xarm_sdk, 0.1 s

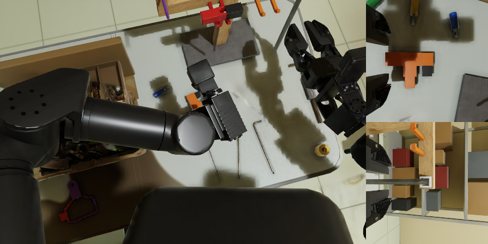R 467 -349 170, 98 -1 -17, -1 -100 1, 26. L 334 -78 14, 25 4 -97, 22 -98 1, 48. Camera 156 24 780, 23 -5 -97, -23 -97 0
right.set_servo_cartesian([467.3, -348.6, 170.1, 177.9, -80.1, 1.4])
right.set_gripper_position(270)
left.set_servo_cartesian([334.1, -78.5, 13.8, 179.4, -14.5, 12.6])
left.set_gripper_position(495)

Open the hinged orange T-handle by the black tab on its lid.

right.set_servo_cartesian([467.3, -348.4, 170.3, 178.2, -80.0, 1.1])
right.set_gripper_position(269)
left.set_servo_cartesian([334.4, -78.4, 6.0, 179.5, -14.4, 12.4])
left.set_gripper_position(494)
